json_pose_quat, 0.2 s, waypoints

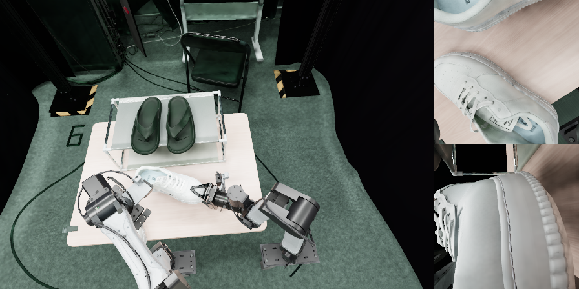R 232 105 108, 41 90 -17, -4 -17 -99, 64. L 166 312 205, 34 1 -94, -60 -77 -22, 98. Camera -89 42 995, 51 -3 -86, -8 -100 -1
{"right": {"position": [0.232, 0.105, 0.108], "rotation": [0.628, -0.749, 0.149, -0.147], "gripper": 0.064}, "left": {"position": [0.166, 0.312, 0.205], "rotation": [0.063, -0.926, 0.337, -0.158], "gripper": 0.098}}

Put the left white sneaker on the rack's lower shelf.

{"right": {"position": [0.219, 0.073, 0.088], "rotation": [0.596, -0.707, 0.299, -0.237], "gripper": 0.033}, "left": {"position": [0.117, 0.318, 0.191], "rotation": [0.062, -0.982, 0.098, -0.147]}}
